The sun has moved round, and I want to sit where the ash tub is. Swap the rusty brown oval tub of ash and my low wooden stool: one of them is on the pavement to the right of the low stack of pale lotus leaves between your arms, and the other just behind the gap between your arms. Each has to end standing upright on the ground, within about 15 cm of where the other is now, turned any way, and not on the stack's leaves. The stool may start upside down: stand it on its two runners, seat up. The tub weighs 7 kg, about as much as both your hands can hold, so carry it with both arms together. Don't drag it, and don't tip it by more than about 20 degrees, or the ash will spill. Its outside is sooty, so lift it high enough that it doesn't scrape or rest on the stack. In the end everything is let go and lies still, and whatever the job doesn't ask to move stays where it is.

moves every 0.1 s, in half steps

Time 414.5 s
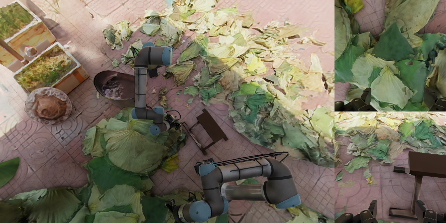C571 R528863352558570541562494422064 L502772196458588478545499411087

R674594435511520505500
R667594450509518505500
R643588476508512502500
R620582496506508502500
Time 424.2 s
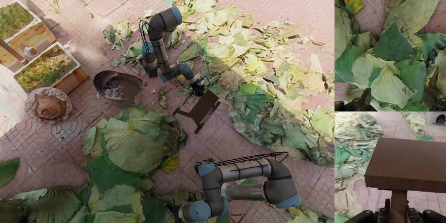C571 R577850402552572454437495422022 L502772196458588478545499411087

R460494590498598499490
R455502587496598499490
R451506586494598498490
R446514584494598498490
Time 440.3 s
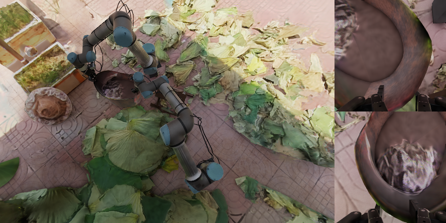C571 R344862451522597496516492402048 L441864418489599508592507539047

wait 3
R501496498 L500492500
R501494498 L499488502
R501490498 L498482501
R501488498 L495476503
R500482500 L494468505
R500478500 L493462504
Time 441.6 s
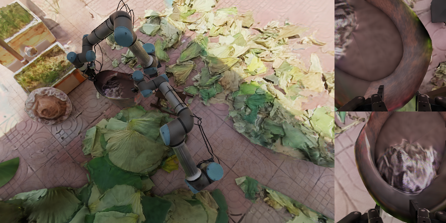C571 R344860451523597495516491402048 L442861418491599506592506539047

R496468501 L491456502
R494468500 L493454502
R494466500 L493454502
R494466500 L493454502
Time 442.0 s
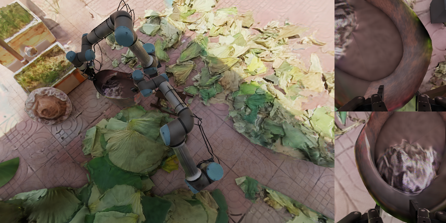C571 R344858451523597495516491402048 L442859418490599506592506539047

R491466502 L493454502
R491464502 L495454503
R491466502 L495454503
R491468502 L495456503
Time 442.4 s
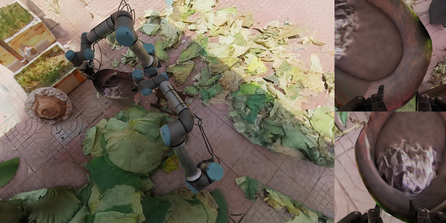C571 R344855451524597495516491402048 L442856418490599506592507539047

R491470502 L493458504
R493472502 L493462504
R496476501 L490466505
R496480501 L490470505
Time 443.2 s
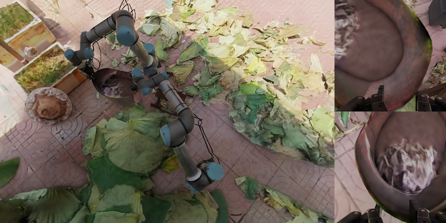C571 R344853451523597495516491402048 L442853418490599506592507539047

R496488501 L493482504
R496488501 L493482504
R496488501 L493482504
R496488501 L493482504
R496488501 L493482504
R496488501 L493482504
R496488501 L493482504
R496488501 L493482504
R494488500 L493482504
R496488501 L493482504
R496484499 L493478504
R494482500 L493474502
R494476500 L495468503
R494470500 L495462503
R494464500 L495456503
R494460500 L495450503
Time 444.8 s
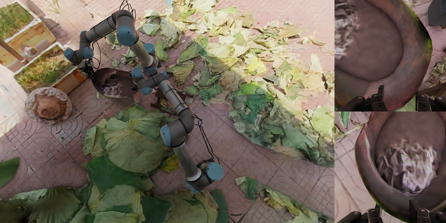C571 R344851451523597495516491402048 L442852418490599506592507539047

R494458500 L495448503
R494458500 L495446503
R494456500 L495446503
R494456500 L495446503
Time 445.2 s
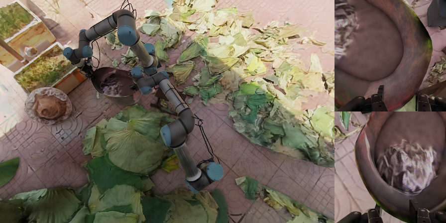C571 R344848451524597495516491402048 L442848418490599506592507539047

R494456500 L493446504
R494456500 L493446504
R494456500 L493446504
R494456500 L493446502
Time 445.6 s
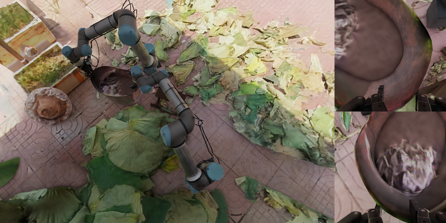C571 R344844451523597495516491402048 L441845418490599506592507539047

R496456501 L495446503
R496456499 L496444501
R496456499 L496444501
R497456497 L496444499
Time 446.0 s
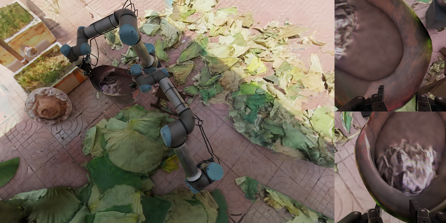C571 R344840451523597495516491402048 L441841418490599506592507539047

R497456497 L496446499
R497456495 L499446498
R497456495 L499446498
R497456495 L499446498
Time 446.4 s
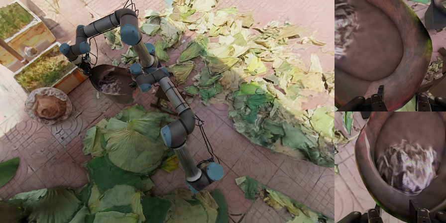C571 R344837451524597495516491402048 L442837418490599506592507539047

R498456493 L499446498
R500456494 L497446497
R502456492 L497446495
R503456490 L497446495
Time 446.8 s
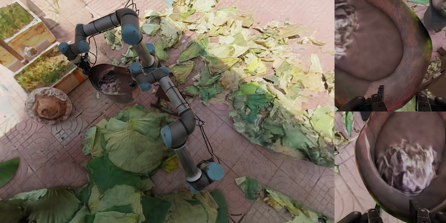C571 R345833450523597495516491402048 L442834417490599506592507539047

R505458491 L498448493
R505458489 L500448494
R505458489 L500448492
R506458487 L503448490
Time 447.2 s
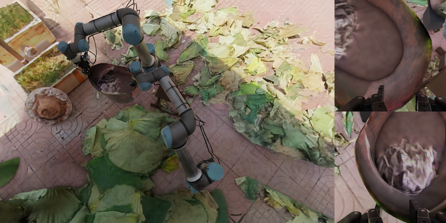C571 R345829449523597495516491402048 L443830416490599506592507539047

R504458487 L503450489
R504460487 L505450489
R504460487 L506452487
R504460487 L508452488
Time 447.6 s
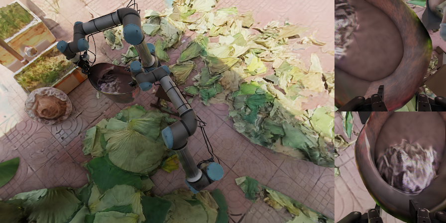C571 R346826448523597495516491402048 L444827415490599506592507539047

R506460485 L508452488
R506460485 L508454488
R506462485 L510454486
R506462485 L510456486
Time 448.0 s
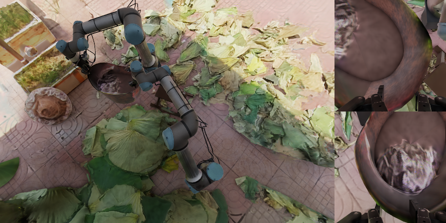C571 R347823446524597495516491402048 L445823413490599506592507539047

R507462483 L508456486
R507462483 L508456486
R510462482 L506456485
R511464483 L506458487
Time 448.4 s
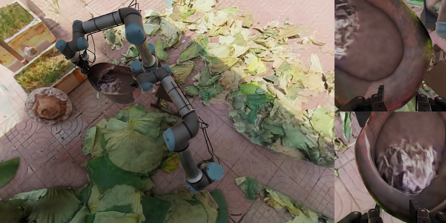C571 R349820444523597495516491402048 L446821411490599506592507539047

R512464481 L506458485
R512464481 L508458486
R513466479 L509460484
R513466479 L510460482
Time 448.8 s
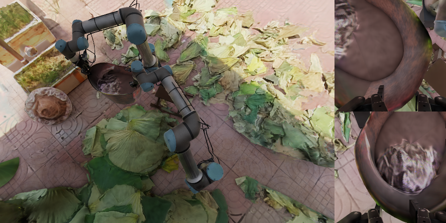C571 R350817442523597495516491402048 L447818409490599506592507539047

R513466479 L511460483
R513466479 L512460481
R513466479 L512462481
R512466481 L512462481
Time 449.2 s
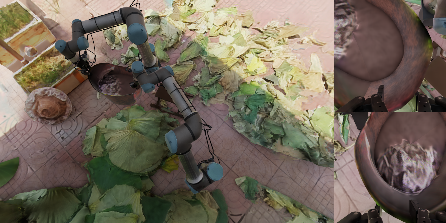C571 R352815440523597495516491402048 L449816407490599506592507539047

R512468481 L512462481
R512468481 L514462481
R512468481 L514462481
R512468481 L511462483
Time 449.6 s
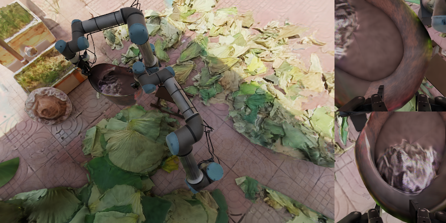C571 R354813437524597495516491402048 L451813404490599506592507539047

R511470483 L508466486
R511472484 L505468489
R508476488 L502472492
R505480491 L502476494
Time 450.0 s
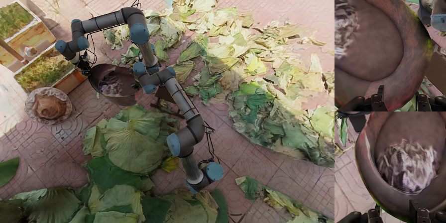C571 R355811436523597495516491402048 L452811403490599506592507539047

R504484493 L499478498
R501486496 L498480499
R501486496 L498480499
R501486498 L498482499
R499486498 L500482500
R499486498 L500482500
R498486499 L498482501
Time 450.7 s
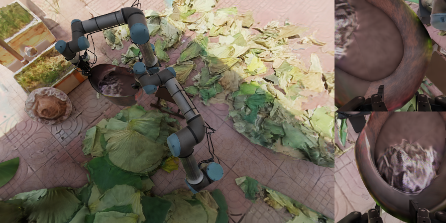C571 R355811435523597495516491402048 L452811402490599506592507539047

R498486499 L498482501
R498488499 L498482501
R498488499 L498482501
R498488499 L498482501
R498488499 L498482501
R498488499 L498482501
R498488499 L498482501
R499486498 L500480500
R502482494 L503476497
R505480491 L504474493
R508476488 L507470492
R508472486 L508468488
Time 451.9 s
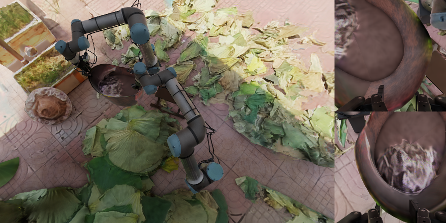C571 R356810434523597495516491402048 L453810402490599506592507539047

R511470484 L510466486
R513470483 L513464485
R514470481 L513464483
R514468481 L515464484
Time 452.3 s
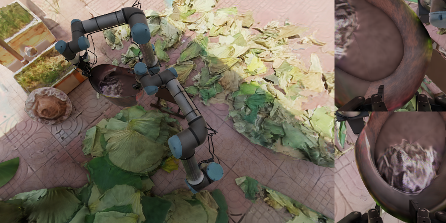C571 R357808432523597495516491402048 L455808400490599506592507539047

R514468481 L515464484
R516468482 L515464484
R515468484 L517464484
R515468484 L517464484
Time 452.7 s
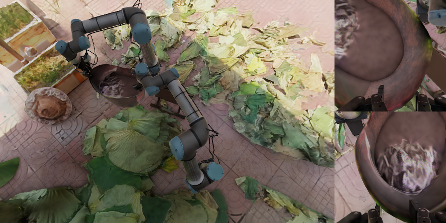C571 R359806430523597495516491402048 L457806398490599506592507539047

R517468484 L517464484
R517468484499502502490 L517464484
R517468484 L515466486
R517468486 L514466488
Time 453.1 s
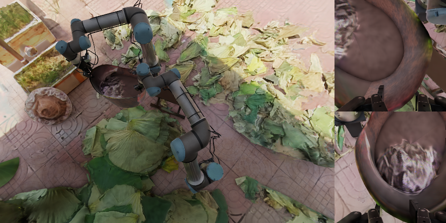C571 R361804429524597495516491402048 L459804396490599506592507539047

R519468487 L514466488
R520468487 L516466488
R520468487 L518466489
R522468490 L520466489
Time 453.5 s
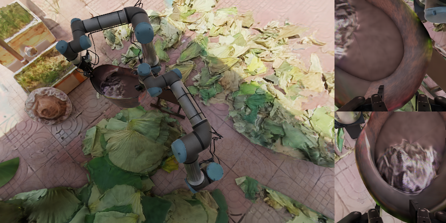C571 R364801427524597496516492402048 L461802394490599506592507539047

R522468490 L520466489
R523470492 L522466490
R523470494 L521466492
R528470496499504502490 L528468492
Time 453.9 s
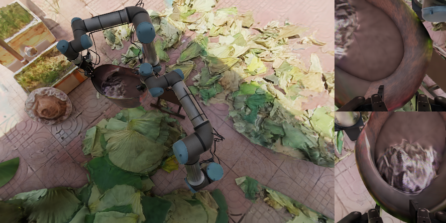C571 R366799426524597496516492402048 L464799393490599507592507539047

R535470496 L533468493
R540472497 L538470492
R545474497 L542472494504502501490
R549476496 L542472494
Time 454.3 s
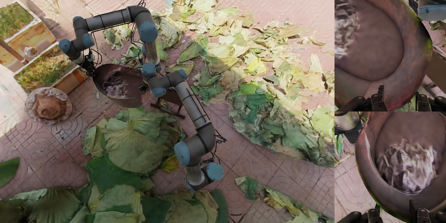C571 R371797426524597496515492401048 L468797393490599507592507539047

R551476496 L542472494
R552476495 L542472494
R550476494 L539472495
R550478492 L540474493
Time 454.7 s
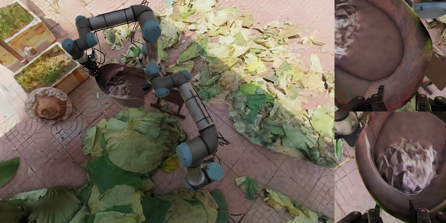C571 R376795426523597496515492401048 L473796392490599507592506538047

R550480492 L540476491
R551482490498504501490 L543478488
R551482490 L544480486503502503490
R549484490 L546480487
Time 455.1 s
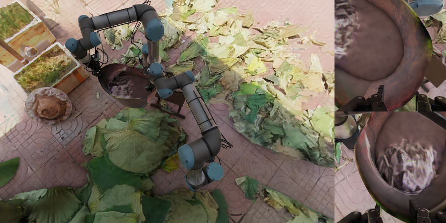C571 R382794425523597496514492401048 L479795390490599507592506538047

R550484488 L546480487
R550486488 L546482487
R547486489 L546482487
R547486489 L546482487
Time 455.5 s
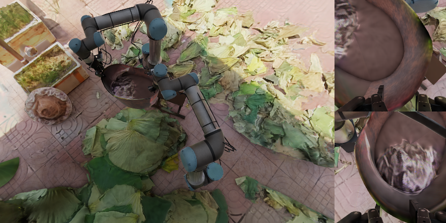C571 R388793423523597495514492401048 L485794389490599507592507538047

R547486489 L546482487
R548486487 L544484486
R550488488 L543484488502502501490
R552488486 L541484487
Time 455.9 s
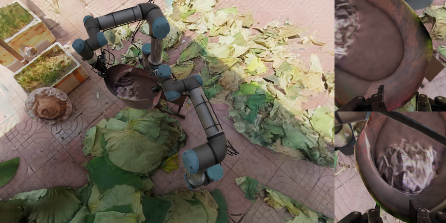C571 R394793422523597495513492401048 L490793387490599507592507537047

R554488487 L541484487
R555488485499504502490 L542484485
R552488486 L540484485
R550488486 L542486485
